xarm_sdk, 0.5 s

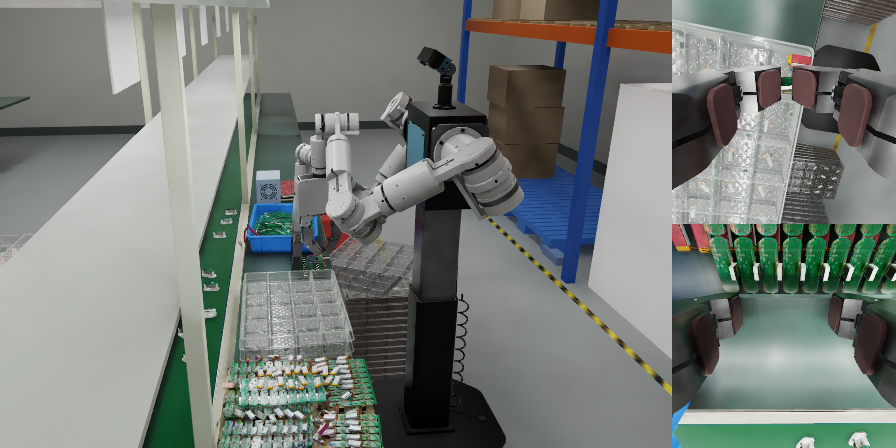R 458 -345 17, 9 0 -100, 4 100 1, 101. L 376 -37 192, -2 -17 -99, -99 -16 5, 15. Camera 518 1776 955, -10 -93 -34, -99 10 0
right.set_servo_cartesian([457.6, -345.3, 16.9, 179.6, 5.4, 177.9])
right.set_gripper_position(850)
left.set_servo_cartesian([375.6, -36.6, 192.3, 177.3, -9.2, -80.5])
left.set_gripper_position(125)

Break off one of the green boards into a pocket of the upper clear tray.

right.set_servo_cartesian([457.5, -345.3, 16.9, 179.6, 5.4, 177.9])
left.set_servo_cartesian([376.8, -39.4, 169.7, 177.3, -9.4, -80.3])
